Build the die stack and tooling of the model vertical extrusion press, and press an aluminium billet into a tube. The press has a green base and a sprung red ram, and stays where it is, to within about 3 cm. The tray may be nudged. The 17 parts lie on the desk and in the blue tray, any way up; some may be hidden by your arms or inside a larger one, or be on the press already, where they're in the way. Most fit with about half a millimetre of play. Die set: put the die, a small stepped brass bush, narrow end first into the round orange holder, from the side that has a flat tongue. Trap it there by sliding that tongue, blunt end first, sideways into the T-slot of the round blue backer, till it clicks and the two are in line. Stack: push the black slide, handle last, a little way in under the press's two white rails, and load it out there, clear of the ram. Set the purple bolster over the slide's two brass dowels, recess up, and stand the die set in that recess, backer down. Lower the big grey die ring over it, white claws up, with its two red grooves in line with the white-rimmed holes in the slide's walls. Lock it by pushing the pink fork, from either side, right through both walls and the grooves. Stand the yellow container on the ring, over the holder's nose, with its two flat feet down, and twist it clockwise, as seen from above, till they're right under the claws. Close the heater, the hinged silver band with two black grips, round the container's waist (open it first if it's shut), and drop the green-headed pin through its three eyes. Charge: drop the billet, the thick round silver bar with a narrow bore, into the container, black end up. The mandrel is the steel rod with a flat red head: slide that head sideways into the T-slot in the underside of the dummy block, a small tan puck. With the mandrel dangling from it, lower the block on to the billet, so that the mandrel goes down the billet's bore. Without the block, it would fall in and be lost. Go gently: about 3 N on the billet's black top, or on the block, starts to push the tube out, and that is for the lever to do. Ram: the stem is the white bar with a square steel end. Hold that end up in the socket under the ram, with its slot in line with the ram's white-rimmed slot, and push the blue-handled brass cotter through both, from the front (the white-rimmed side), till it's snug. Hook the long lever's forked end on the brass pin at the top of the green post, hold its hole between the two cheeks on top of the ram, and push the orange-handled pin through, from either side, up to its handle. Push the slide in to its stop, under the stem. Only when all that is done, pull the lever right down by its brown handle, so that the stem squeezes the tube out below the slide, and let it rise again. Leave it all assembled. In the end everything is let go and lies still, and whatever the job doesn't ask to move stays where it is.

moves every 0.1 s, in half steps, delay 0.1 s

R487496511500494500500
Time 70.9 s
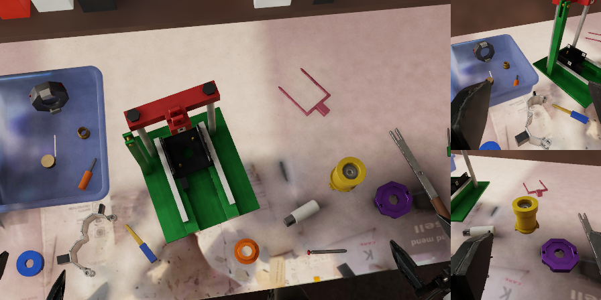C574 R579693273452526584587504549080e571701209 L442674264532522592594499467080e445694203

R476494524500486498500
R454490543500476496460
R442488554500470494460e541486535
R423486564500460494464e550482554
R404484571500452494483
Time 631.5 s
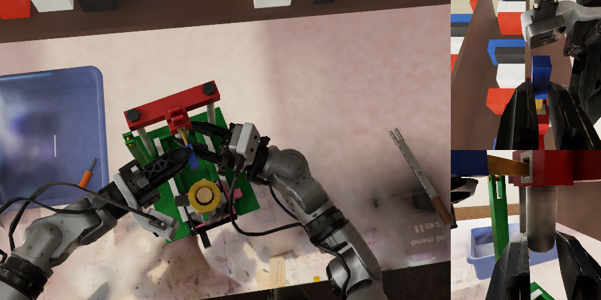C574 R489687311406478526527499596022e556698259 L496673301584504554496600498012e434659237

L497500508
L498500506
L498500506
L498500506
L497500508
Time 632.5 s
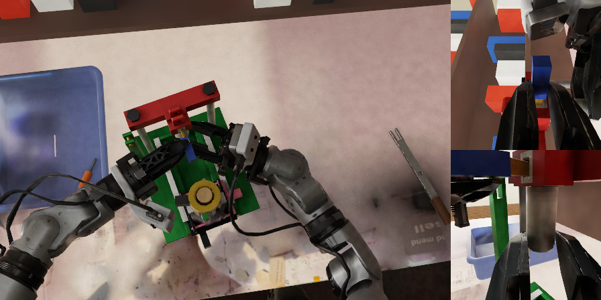C574 R489687311406478526527499596022e556698259 L495673304584504554497600498012e434660239

hold
L498500504
L498500506
L495500508
L495500508
L495500508498498500490
L493500509
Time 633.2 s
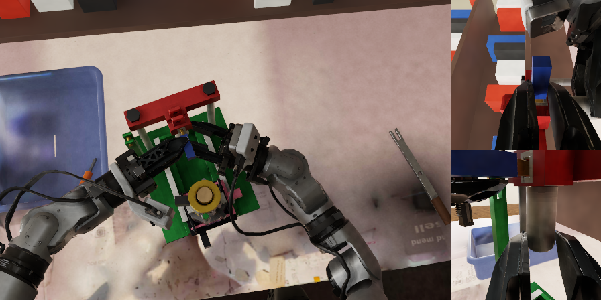C574 R489687311406478526527499596022e556698259 L495673305585504553497600498012e435660240

L493500509
L493500511
L491500511500496500490
L491502515
L491500513502494500490
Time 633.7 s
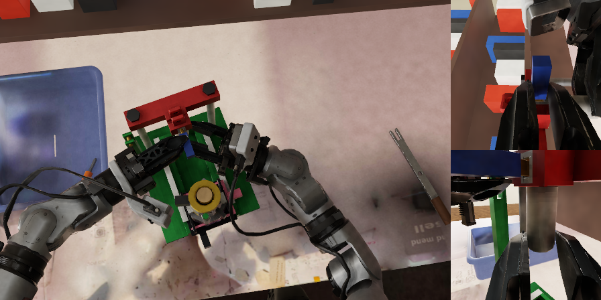C574 R489687311406478526527499596022e556698259 L495673305585504552497600498011e435661240

L491500513502494500490
L491500511502494500490
L491500511502494500490
L491500511500494502490
L491500511500494502490
L491500511500494500490
L491500509502494500490
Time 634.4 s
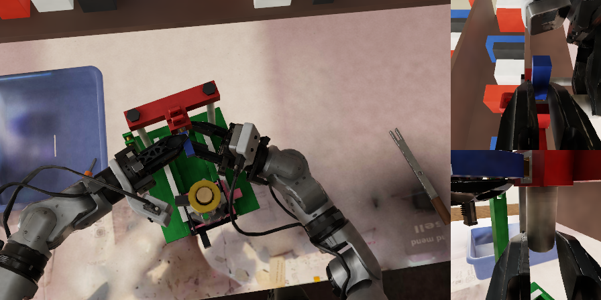C574 R489687311406478526527499596022e556698259 L495673306585504552497600497011e435661241

L491500509502494500490
L491500509502494500490
L491500509502494500490
L491500509502494500490
L491500509
L493500507
L493500507
L493500507
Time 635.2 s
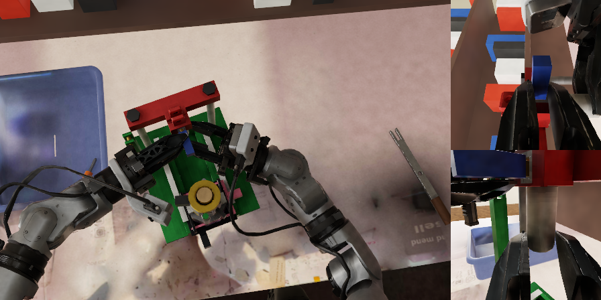C574 R489687311406478526527499596022e556698259 L495674306585504553497600498011e435661241

L494500506
L494500506
L494500506
L494500506
L494500506
L494500506
L494500506
L494500506
L494500506
L494500506
L494500506
L494500506
L494500506
L494500506
L498500502500498500490
L500502500498500500490
L502502498498502498490
L502502498
L502500498498504498514
L502502498498502500514
L502502496498502500511
L511502491498506500500
